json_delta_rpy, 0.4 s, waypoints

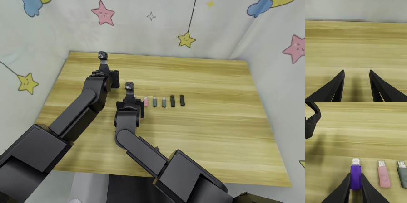R 503 93 33, 77 0 -64, -2 -100 -3, 17. L 623 187 64, 78 -6 -62, -7 -100 1, 43. Base. Camera 217 23 547, 48 -3 -88, -3 -100 1

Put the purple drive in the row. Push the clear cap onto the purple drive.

{"right": {"position": {"x": -1.6, "y": -1.8, "z": -18.1}, "rotation": {"roll": 0.1, "pitch": 0.7, "yaw": 0.2}, "grip": 0.00}, "left": {"position": {"x": -0.1, "y": 4.8, "z": 0.4}, "rotation": {"roll": -0.6, "pitch": 0.0, "yaw": 3.3}}}
